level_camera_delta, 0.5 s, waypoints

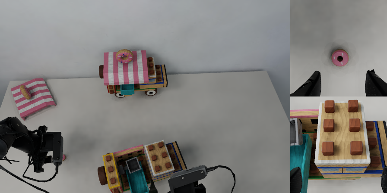R 61 626 129, -22 67 71, 96 1 28, 78. L -310 730 235, 18 98 6, 14 3 -99, 44. Camera 800, 0 84 54, 100 0 0

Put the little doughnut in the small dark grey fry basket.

R500500500500500500501 L493506497502461483499
